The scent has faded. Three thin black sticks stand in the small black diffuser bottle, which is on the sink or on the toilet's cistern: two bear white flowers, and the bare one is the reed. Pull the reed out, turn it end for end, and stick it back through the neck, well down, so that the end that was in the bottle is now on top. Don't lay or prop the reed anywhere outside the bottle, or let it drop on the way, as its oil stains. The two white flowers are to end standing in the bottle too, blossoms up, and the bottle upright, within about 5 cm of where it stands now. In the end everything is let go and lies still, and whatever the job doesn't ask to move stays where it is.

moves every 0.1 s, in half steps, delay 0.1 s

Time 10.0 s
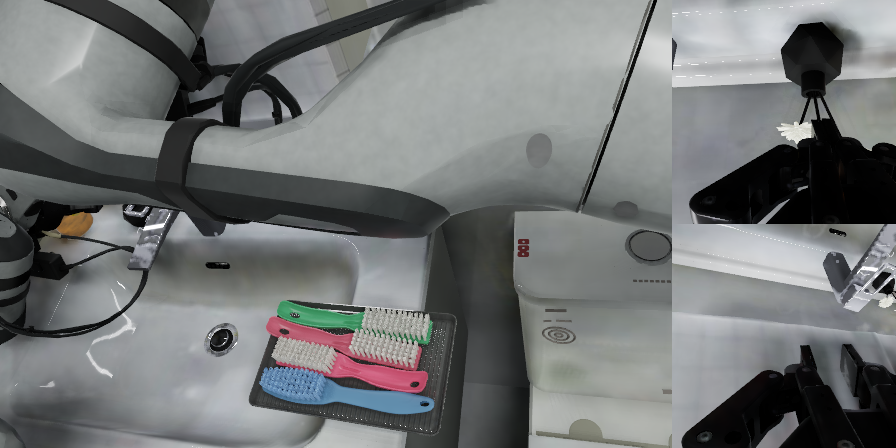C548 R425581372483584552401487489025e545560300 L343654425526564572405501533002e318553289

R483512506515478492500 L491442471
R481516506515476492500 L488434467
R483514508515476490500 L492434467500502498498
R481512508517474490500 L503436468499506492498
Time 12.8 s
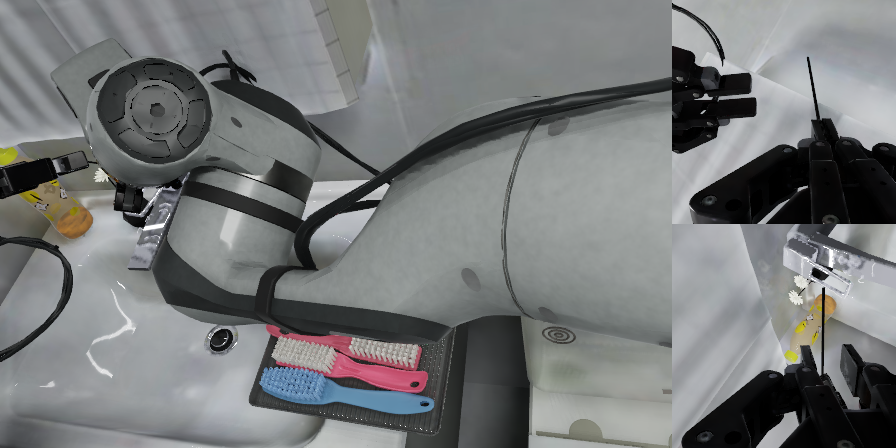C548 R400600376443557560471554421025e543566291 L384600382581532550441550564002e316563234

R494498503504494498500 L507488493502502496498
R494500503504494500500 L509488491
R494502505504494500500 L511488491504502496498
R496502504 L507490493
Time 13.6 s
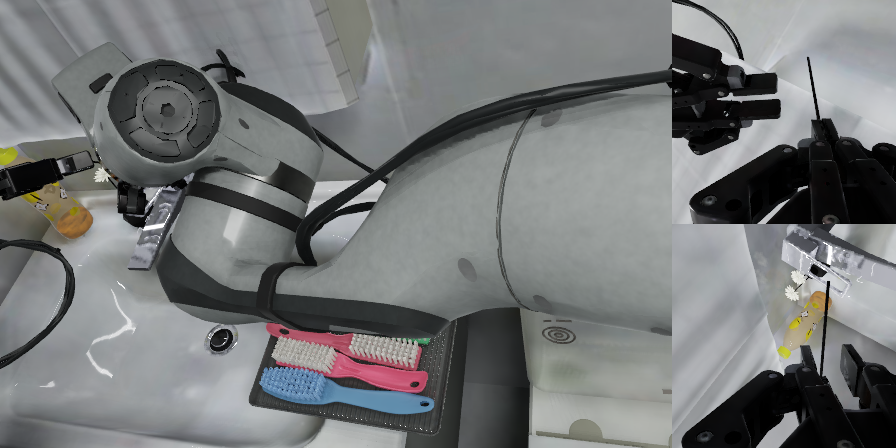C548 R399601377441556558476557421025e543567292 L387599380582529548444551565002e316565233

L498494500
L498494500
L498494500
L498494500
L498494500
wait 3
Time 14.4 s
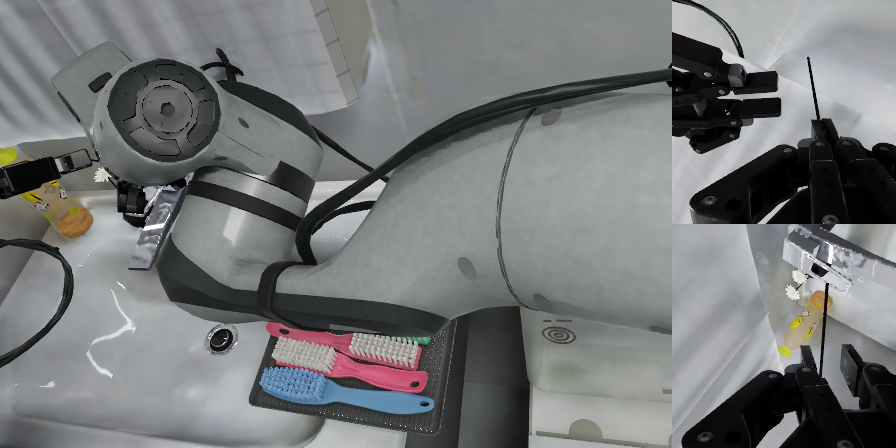C548 R399601377441556558476557421025e543567293 L387598380582529549444551565002e316565233

hold
R486508505
R475514511
R473516513
R481510512
R489506507
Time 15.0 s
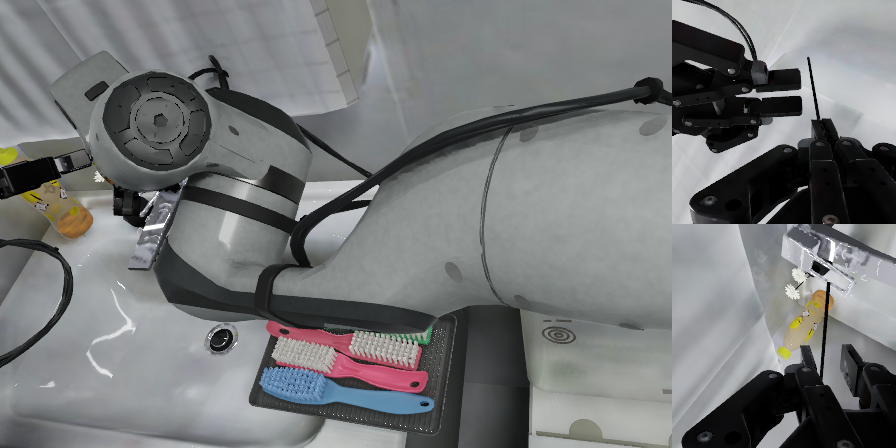C548 R395603379441555559476557422025e541572298 L387598380582529549444551565002e316565232

R491508507
R489510509
R489510507
R491508507
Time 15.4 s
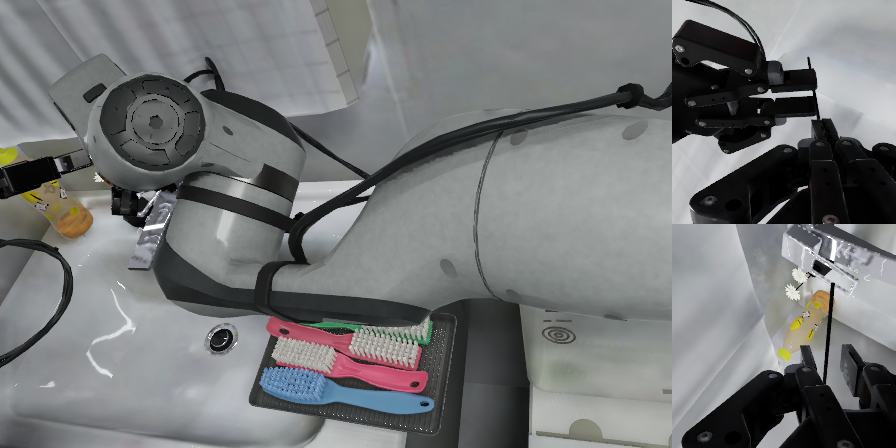C548 R393605381441556559476557422025e540576301 L387598380582529549444551565002e316565232

R494506505
R496502502498500500474
R498502498498500500474
R500500498498500500478
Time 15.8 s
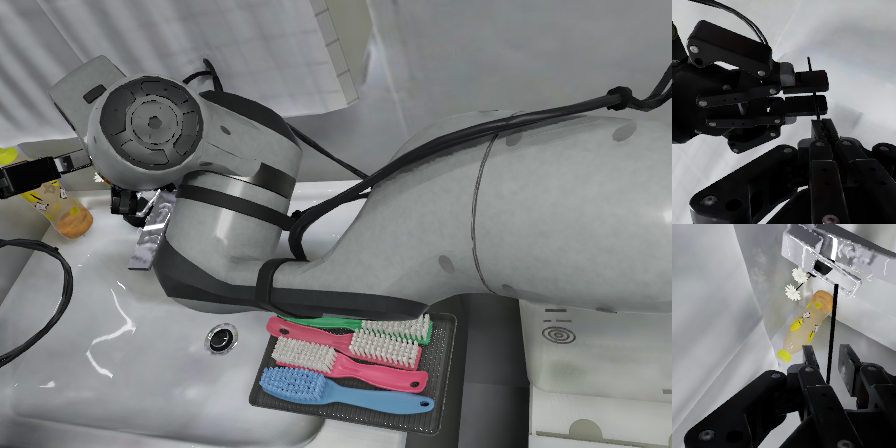C548 R392606382441556558476557421017e539578304 L387598380582529549444551565002e316565232

R500502498498502500487
hold
hold
hold
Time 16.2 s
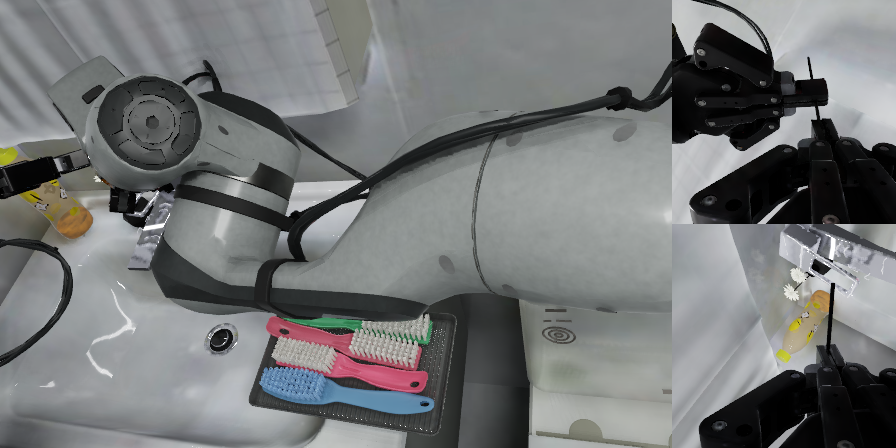C548 R392606382441556558476556421002e539578304 L387598380582529549444551565002e316565232

hold
L500500500500500500524
L498500500500500500524
L485492494500500500521
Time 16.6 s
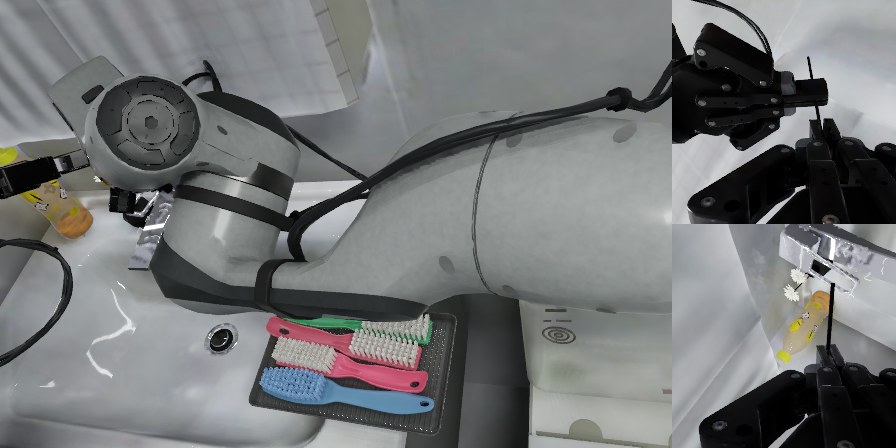C548 R392606382441556558475556421002e539579304 L387598380582529549444551565010e316565232

L473486489500500500512
R500500500518482484498 L466480485
R500500500531470471498 L472484487498502500500
R500500500524476477498 L485488494
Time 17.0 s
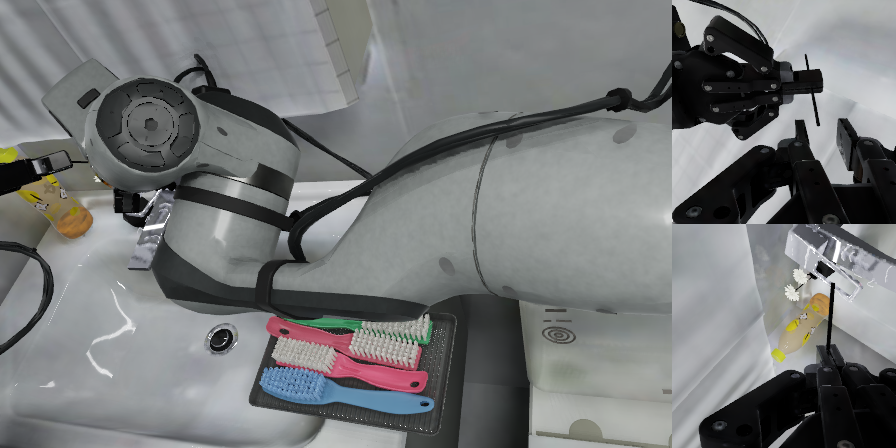C548 R392606382441556559487565425002e539578304 L381595378583529549444551565026e318565229

R500498500535468466498 L494492503
R500498500553450448498 L499496506498502502500
R500500500556444442498 L501496506
R500498502556444442498 L497494508496502502500
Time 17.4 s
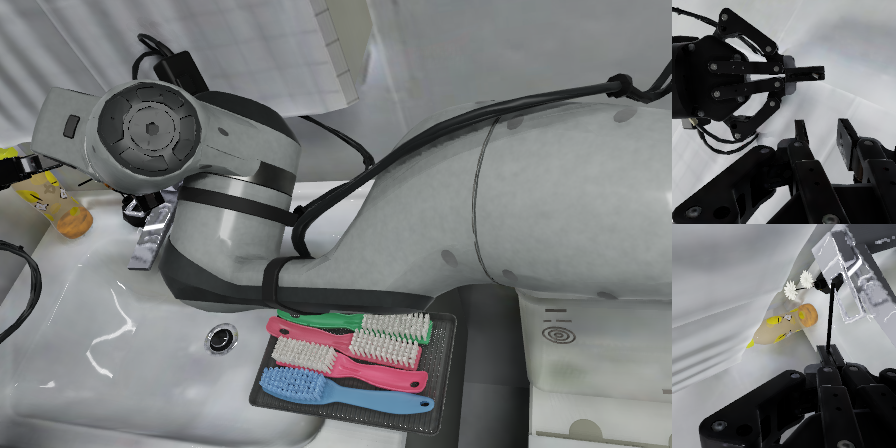C548 R392606382441555559529582452002e540577305 L380593377583529547445551566026e318565228

R500500498556444444498 L499496506496502502500
R498502496556444444498 L499496506496504502500
R500500498556444444498 L499496506
R500498500556444442498 L497496508496502502500
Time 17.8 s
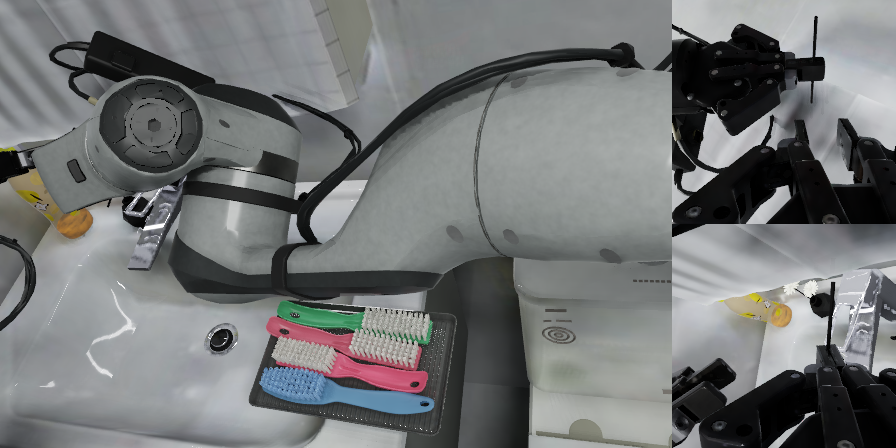C548 R392607382441555559573568509002e540575308 L380592378584531545445552566026e318563230

R498496498556444442498 L499496506
R498500498556444444498 L499496506496502504500
R500500498556444444498 L499496506
R500500498556444444498 L497496506496504502500
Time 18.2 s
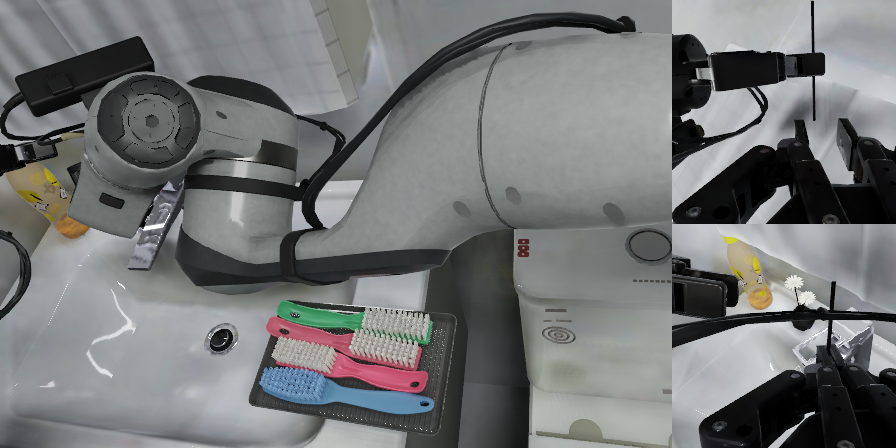C548 R392607382441556559577517561002e541574310 L380591379584532544445552566026e318562232

R500498498549452451498 L499496506
R500498496542458457498 L499498506
R500498496522478478498 L500502504
R500498496504494496498
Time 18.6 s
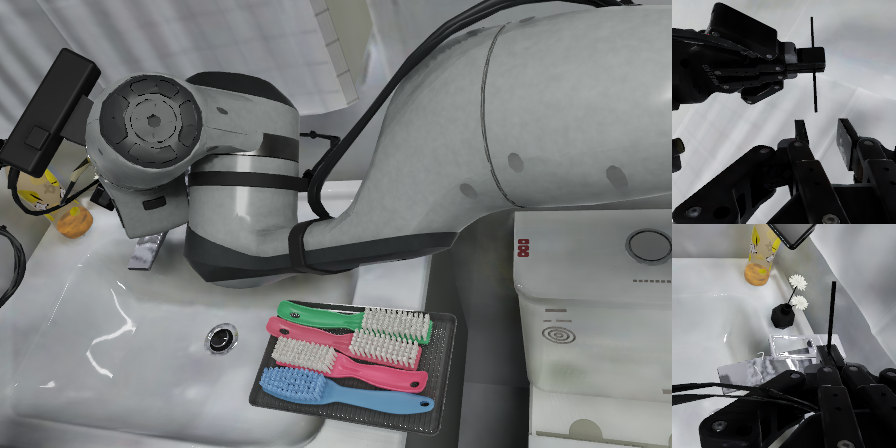C548 R392606382441556558551470580002e542573312 L379590380584533542446552566026e318561234

hold
hold
hold
hold
hold
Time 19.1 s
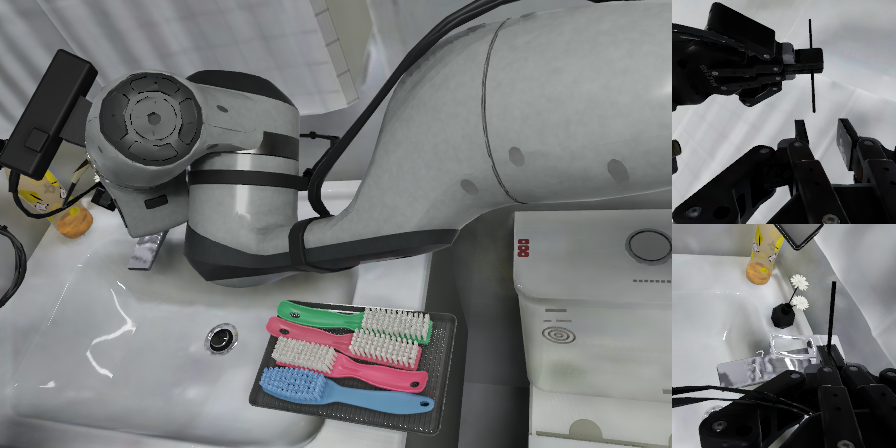C548 R392606382441556558550469581002e542573312 L379590380584534542446552566026e318561234

hold
hold
hold
L517510506500500502500
L531518509502498504500
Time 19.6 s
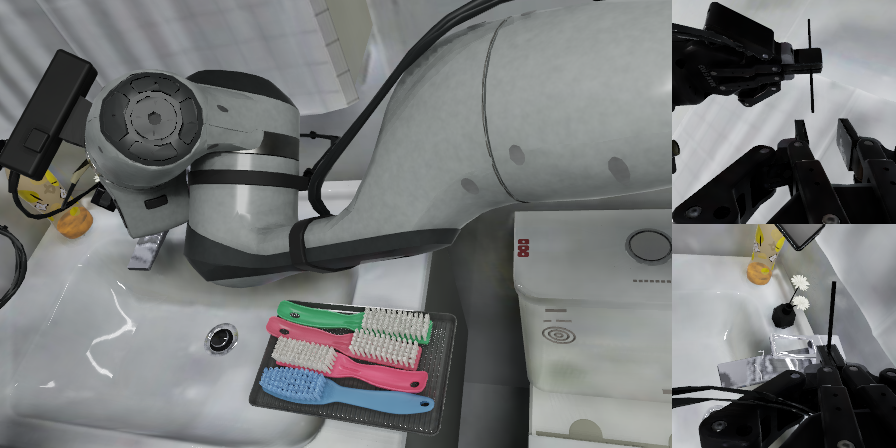C548 R392606382441556558550469581002e542572312 L380590380584534542446552566026e318561234

L537520510504498504500
L525512505
L512510503
L513510505
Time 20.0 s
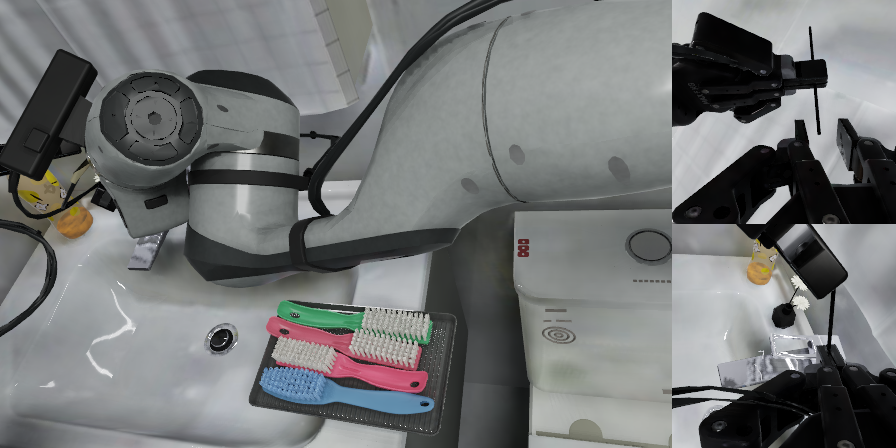C548 R392606382441556558550469581002e542572312 L385594382583535543444550566026e317560236

L515510504
L513508505
L510508503
L510510503
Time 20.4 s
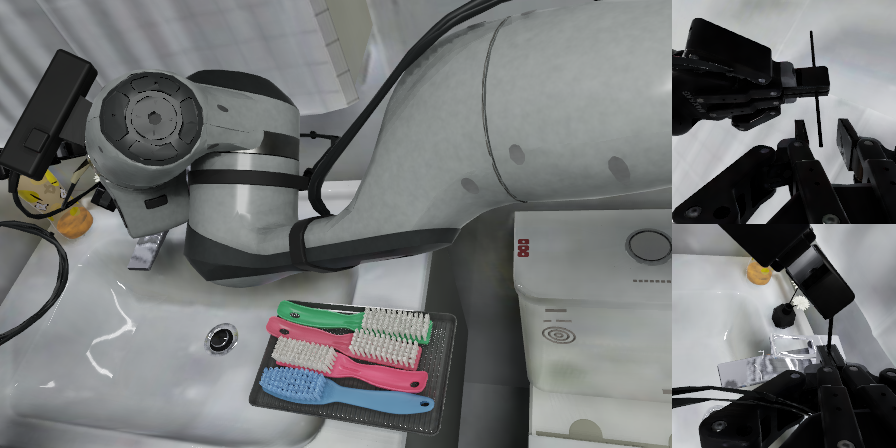C548 R392606382441556558550469581002e542572312 L388596382583535543444550566026e316560238

L510508503
L506504503500500500474
L502502502500500502474
L502500500500500500477
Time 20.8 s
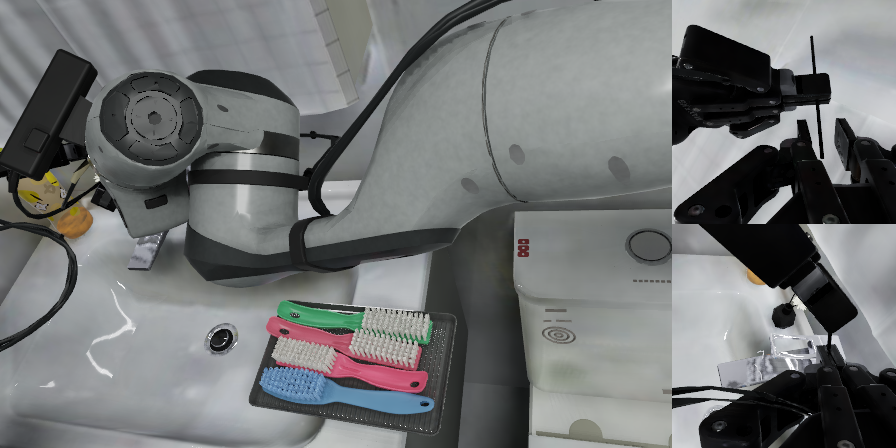C548 R392606382441556558550469581002e542572312 L390597383583535543444550566018e315560239

L502498500500500500487
hold
hold
hold
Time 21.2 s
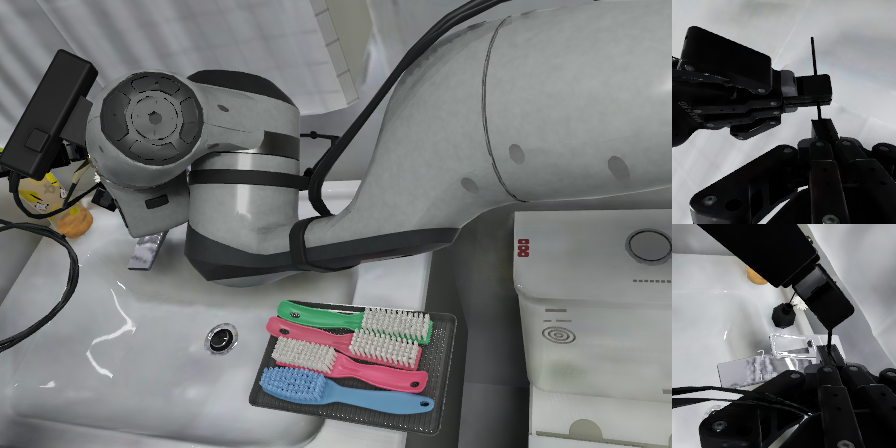C548 R392606382441556558550469581002e542572312 L390597383583535543444550566002e316560239

R500498500500500500524
R500498498500500500524
R505494493500500500522 L494500501
R511494491500500498513 L492500501500498502498
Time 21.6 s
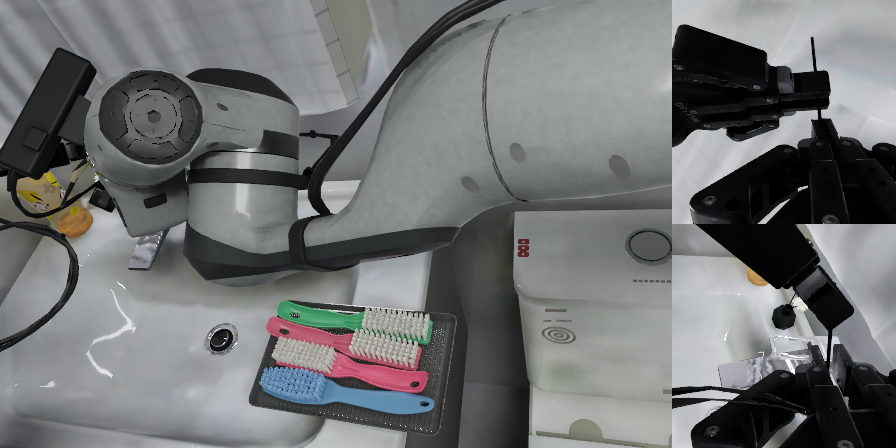C548 R392606381440556558550469581017e542572312 L390597383583535544444550566002e316560239

R519490488500502500500 L472504503501494506498
R523488486 L454508505501490510498
R519498492496502504500 L441512508501486514498
R516506498494500505500 L437514513501486514498
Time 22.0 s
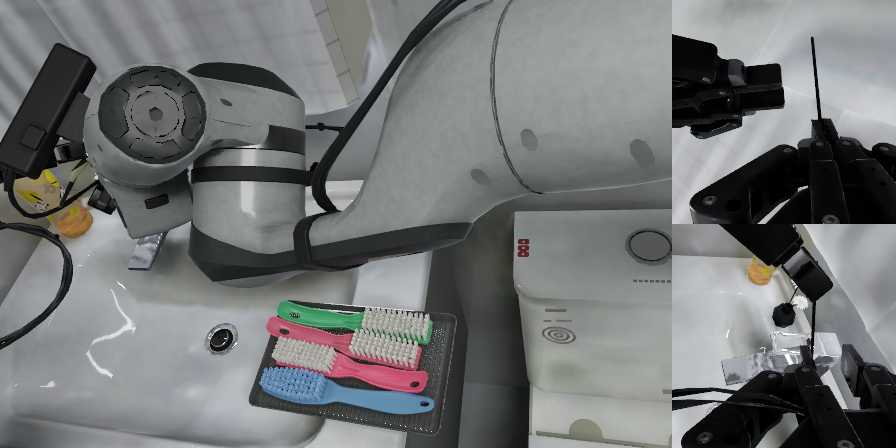C548 R395603378440556558550470581026e544566308 L383598384578538549438547563002e318558237

R511508509494500505500 L440520518502484516498
R511510505494500505500 L440522522504484516498
R510508501492502505500 L442528526502484516498
R510510501493502507500 L445530528502484516498
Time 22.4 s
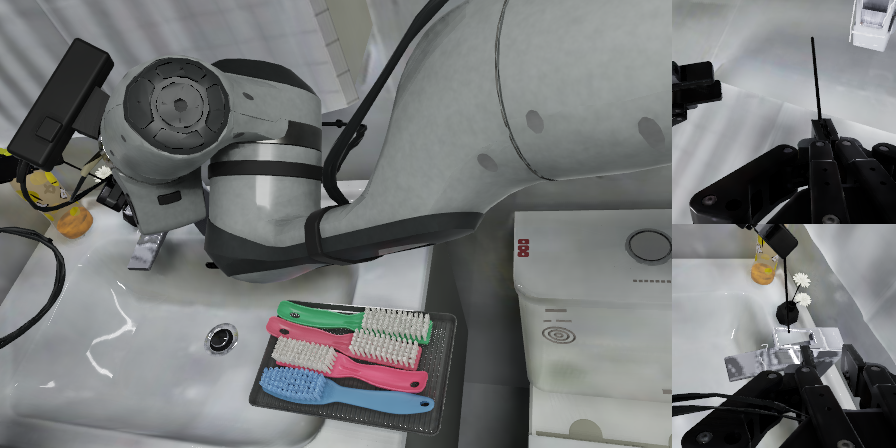C548 R397604379438556556551475582026e545562307 L370602389567545558426538556002e321553236

R508510503495500507500 L447534534502484516498
R508510503494500505500 L454536537501484514498
R511508505494502505514 L458540541501486514498
R510506503494502505514 L460540542504486516498
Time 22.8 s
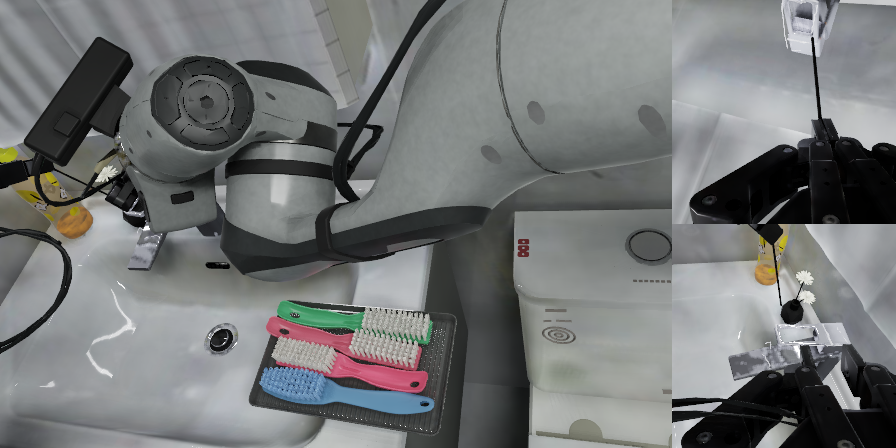C548 R398606379436555554553480583027e546560307 L359608395555551566416529547002e323548241

R510508503495500507524 L464542544504486516498
R510510503493500507515 L469546546501486514498
R510508503492500505526 L473546547501486512498
R511508505494502505520 L473546551501486512498
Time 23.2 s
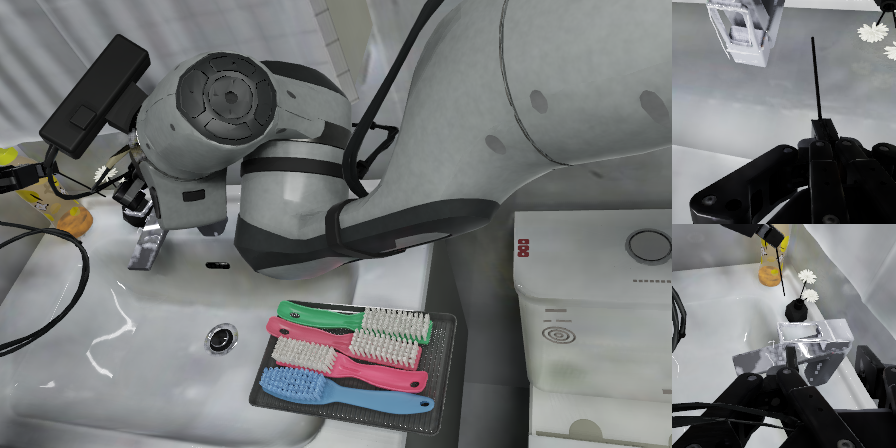C548 R400607380434555552554486583051e547558307 L351617404542555572409520538002e322545251

R511508505494502505523 L477548549501486512498
R510510503495500507514e507492507 L479550548501488514498
R510508503494500505519 L483548548501488512498
R509506505494500505512 L487544544501488510498
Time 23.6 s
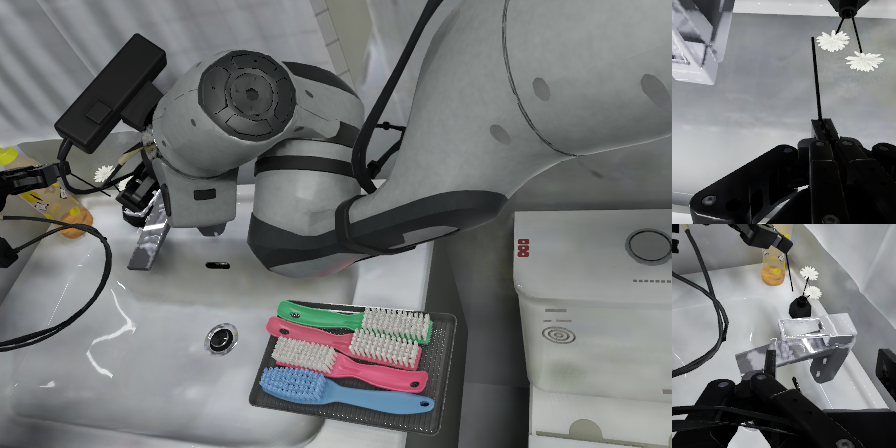C548 R402609380432554550554491583077e548557308 L347626414530557576405511529002e321543266

R507506505496502502505 L489530531501492506498
R504506502496500502500 L493524525501494506498
R506506501 L490522521500496504498
R506504503496500502500 L494524521501496506498
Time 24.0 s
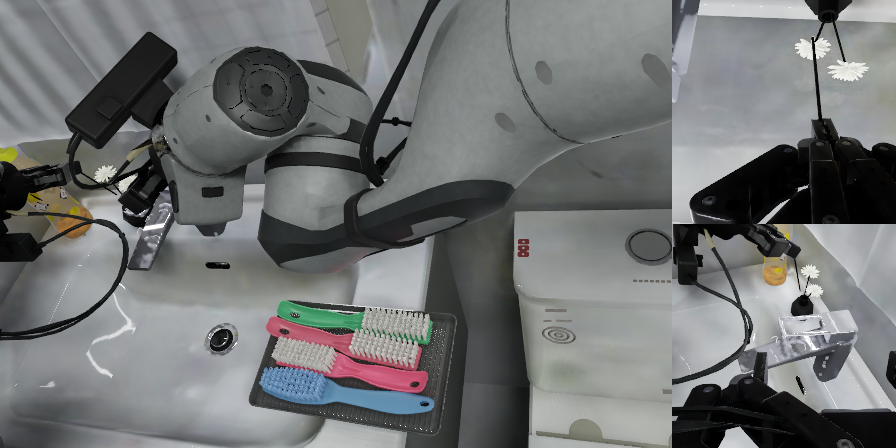C548 R403609380431554548555495584085e549556309 L345632420523558578403506523002e321544277

R504504504 L498518518
R502504504 L497514512500496502498
R502504504498502502500 L497510508
R502504502 L499510510500498502498
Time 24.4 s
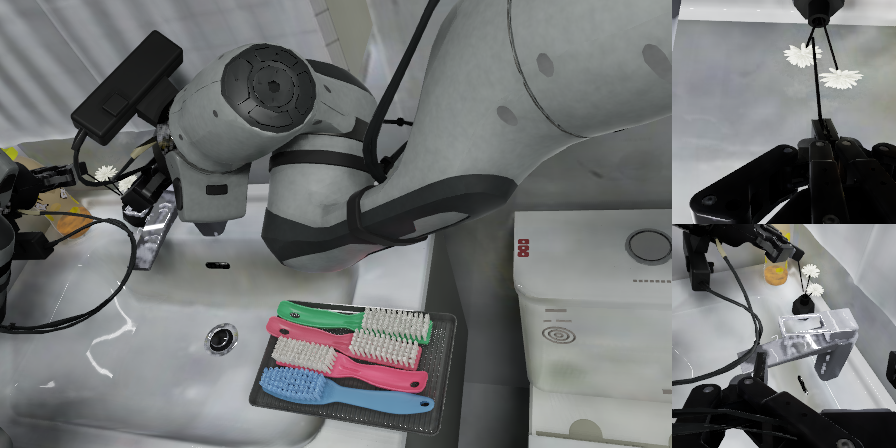C548 R403610381431554548555496584085e549555309 L344636423519558579402504521002e322545283

R504504502 L499512510
R504504504 L497514512500498502498
R504502504 L499510510
R502502504 L501506506
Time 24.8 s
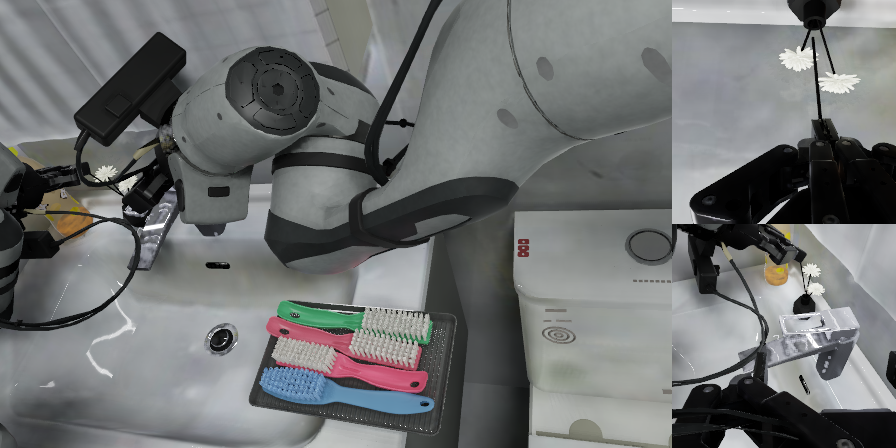C548 R403610380430554548555497584085e549555309 L343637425518558579402503520002e322546285

hold
hold
hold
hold
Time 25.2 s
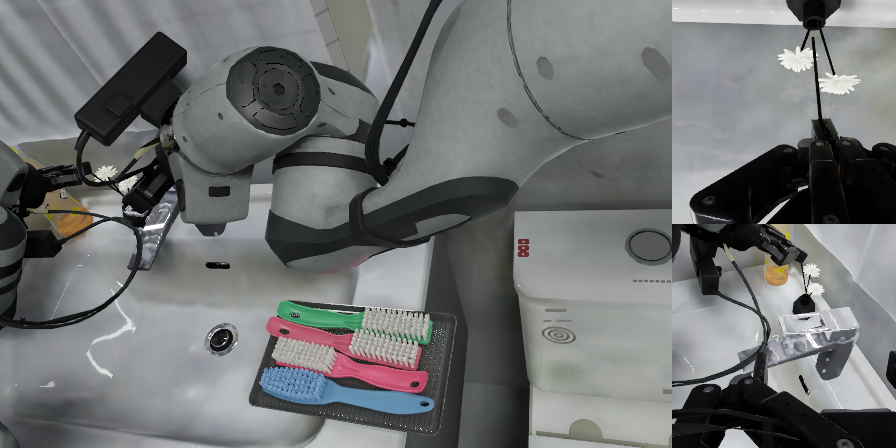C548 R403610381430553548555497583085e549555309 L343638425518558579402503520002e322546286

hold
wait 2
L500504498
L500506496
L500514498
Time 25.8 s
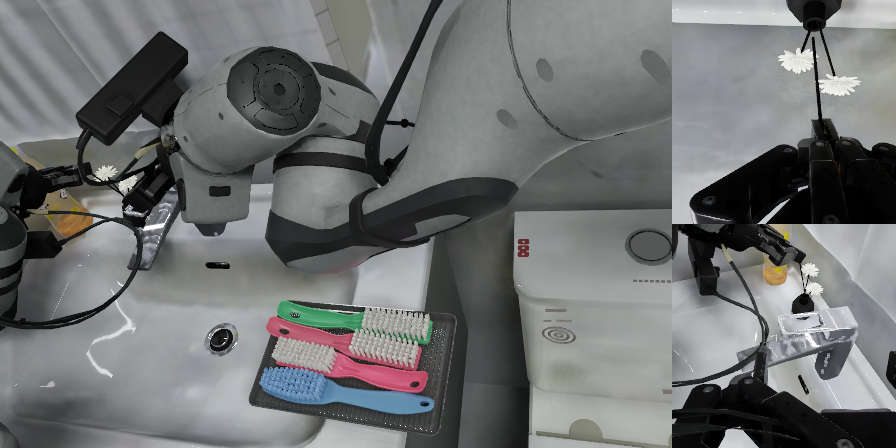C548 R404610381430554548555497583085e549555309 L343638425518558579402503520002e321547286

L500518502
L503518506
L503512508
L504508504
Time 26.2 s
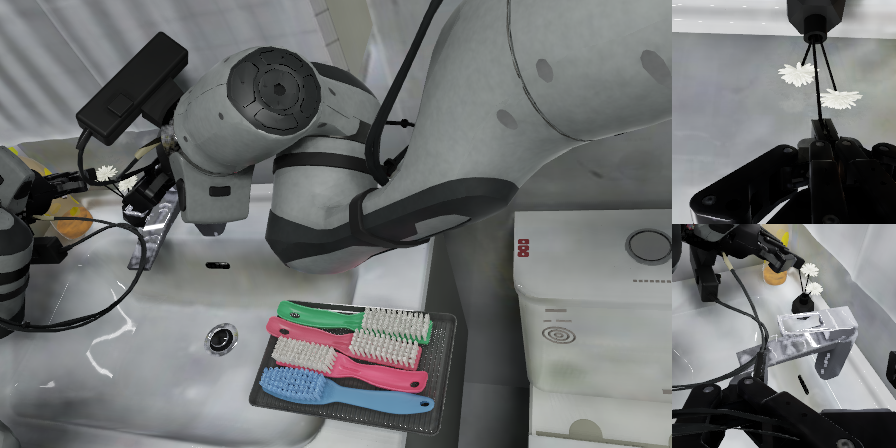C548 R404610381430554548555497583085e549555309 L344642425518558579402503520002e320549288

L506506497
L504512500
L502516504
L503524508
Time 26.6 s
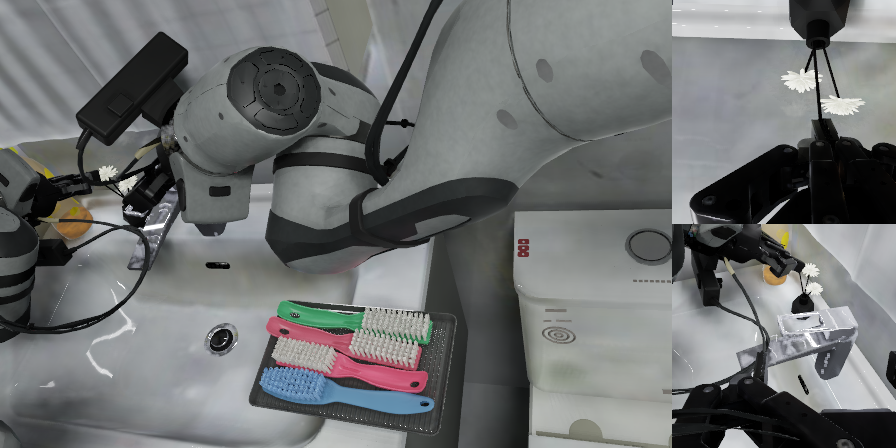C548 R404610381430554548555497583085e549555309 L344644425518558579402503520002e320550289

L503524510
L501520508
L499510506
L500508504
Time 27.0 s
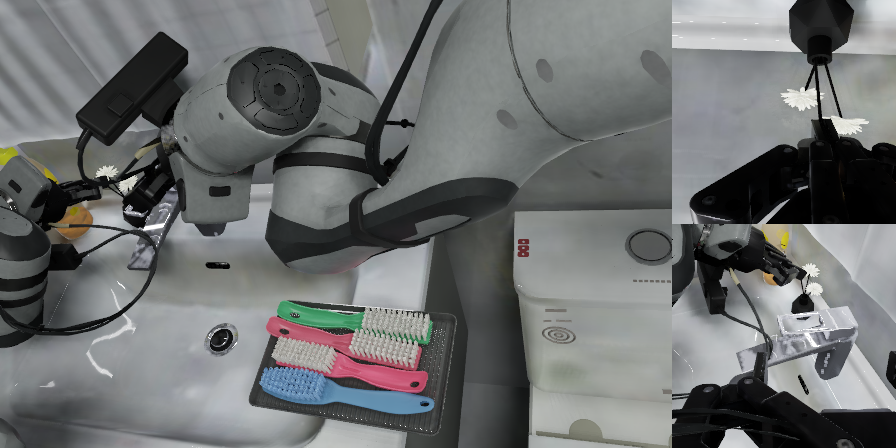C548 R404610381430554548555497583085e549555309 L345648426518558579402503520002e318554292

L500510504
L503514506
L501514506
L501514506
